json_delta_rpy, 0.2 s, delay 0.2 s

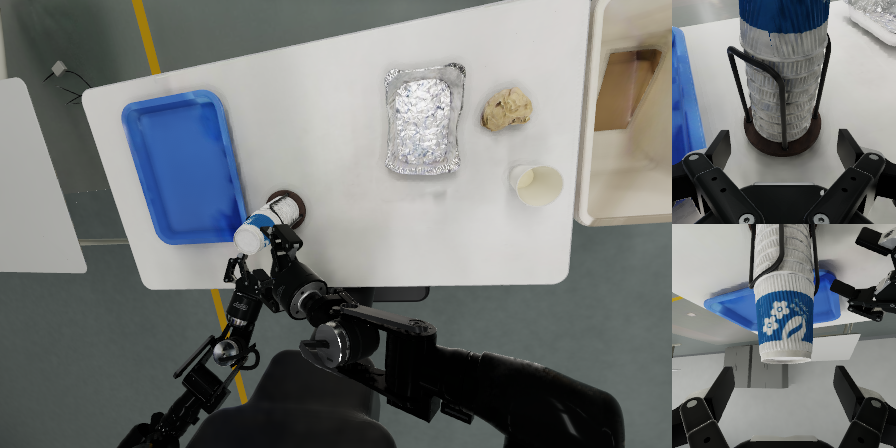R 283 115 236, 24 75 -62, -95 31 1, 88. L 217 177 86, 83 -29 -47, -33 -94 1, 88. Camera 502 -159 753, -30 22 -93, -6 -97 -22

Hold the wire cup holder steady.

{"right": {"position": {"x": 3.6, "y": 16.1, "z": -11.9}}, "left": {"position": {"x": 12.8, "y": -3.4, "z": -7.4}, "rotation": {"roll": -0.1, "pitch": 0.1, "yaw": 0.1}, "grip": 0.84}}
